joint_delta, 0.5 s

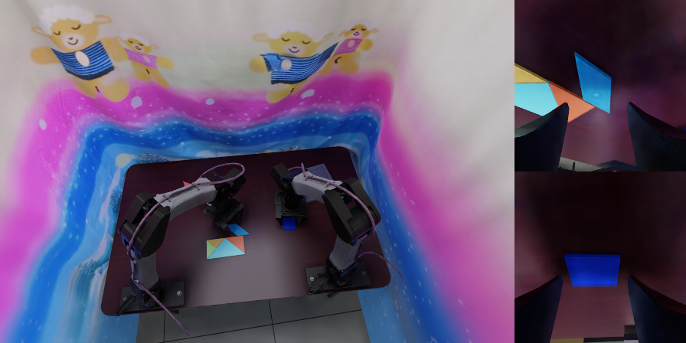R joints 26 99 55 -47 0 34, 213 -182 19, -1 -1 -100, -13 -99 1, 65. L joints -46 111 77 -56 0 -91, 221 33 43, 0 0 -100, 71 -70 0, 57. Camera -162 -41 1000, 53 -3 -85, -10 -100 -2

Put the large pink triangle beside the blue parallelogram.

R500500500500500500501 L623543624424501696528
